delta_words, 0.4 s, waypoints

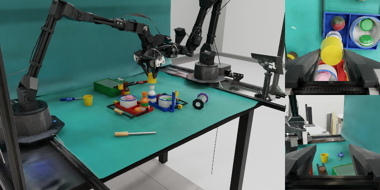R 51 242 1302, -90 -20 -39, -40 -1 92, 53. L 40 329 1151, 20 97 17, 64 0 -76, 35. Camera 463, 0 35 94, 100 0 0

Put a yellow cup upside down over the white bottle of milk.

R right 0 open 1 L right 1 near 2 tipleft 1 close 11
